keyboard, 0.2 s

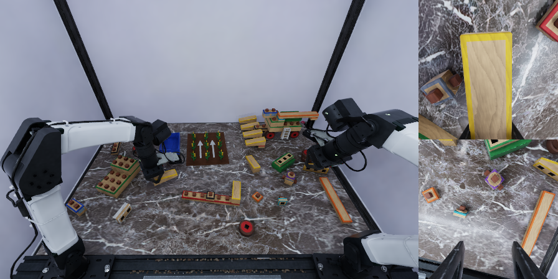R 331 460 420, -10 91 39, 96 0 27, 43. L -211 579 459, 2 100 3, 46 2 -89, 31. Camera 660, -1 65 76, 100 1 0

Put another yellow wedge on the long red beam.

L> d30 r2 q13 x31
